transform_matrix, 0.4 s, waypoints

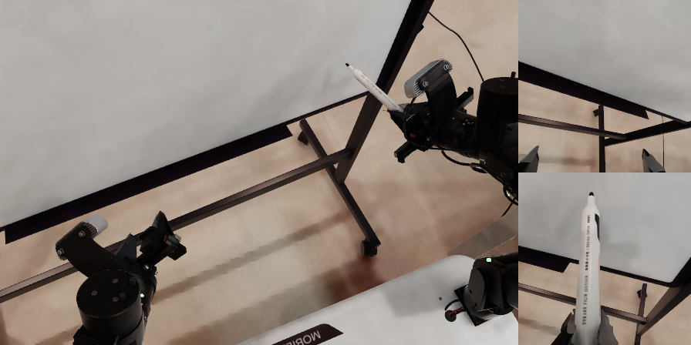R 316 -283 131, 81 29 -52, 33 -94 -1, 14. L 263 163 144, 83 -29 -47, 5 -81 58, 67. Camera 27 72 763, 39 -14 -91, -36 -93 -1
right matrix: 0.488 0.334 0.806 0.316 0.165 -0.942 0.291 -0.283 0.857 -0.010 -0.515 0.131; gripper: 0.014
left matrix: 0.550 0.046 0.834 0.263 0.508 -0.811 -0.290 0.163 0.663 0.583 -0.469 0.144; gripper: 0.067

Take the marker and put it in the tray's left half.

right matrix: 0.469 0.425 0.774 0.313 0.214 -0.905 0.367 -0.232 0.857 -0.006 -0.515 0.129; gripper: 0.000
left matrix: 0.597 0.100 0.796 0.267 0.595 -0.721 -0.355 0.139 0.539 0.685 -0.490 0.150; gripper: 0.066
